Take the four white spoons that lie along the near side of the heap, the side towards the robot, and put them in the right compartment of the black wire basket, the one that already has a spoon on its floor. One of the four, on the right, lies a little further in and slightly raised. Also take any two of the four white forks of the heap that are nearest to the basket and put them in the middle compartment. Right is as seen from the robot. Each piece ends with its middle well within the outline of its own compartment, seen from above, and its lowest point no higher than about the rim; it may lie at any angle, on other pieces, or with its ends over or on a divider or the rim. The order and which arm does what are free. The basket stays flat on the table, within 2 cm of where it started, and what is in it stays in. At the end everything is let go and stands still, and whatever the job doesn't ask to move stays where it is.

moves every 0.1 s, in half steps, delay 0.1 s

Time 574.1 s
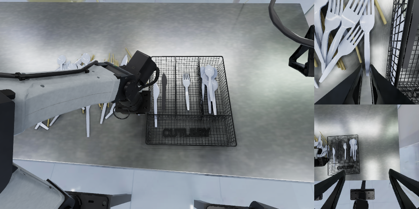C564 R565562297503587549600501493098 L477638312502598521600499496020

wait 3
L502504498
L502504498
L502504498500500500487
L500504498500500500487
L500504498500500500494
L500504498
L500504498
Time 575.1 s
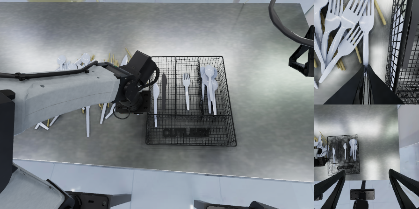C564 R565562297503587549600501493098 L477638312502598521600498496008

L500504498
L500504498
L498504498
L500504498
L500504498
L498504498
L498504498
L500504498
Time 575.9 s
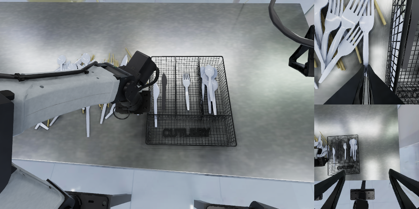C564 R565562297503587549600501493098 L477638312503598521600498496008

hold
L500504498
L500504498
L498504498
hold
L498504498
L498500472498504500500
L497498444498508500500
L497494418496512502500
L496490404494514503500
L495462426496508502500
L494434450
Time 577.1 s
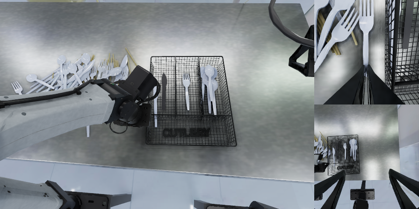C564 R565562297503587549600501493098 L477638300504598521599498488008

L496396480
L497370494
L498396500
L492438495496496504500
L485480485493496507500
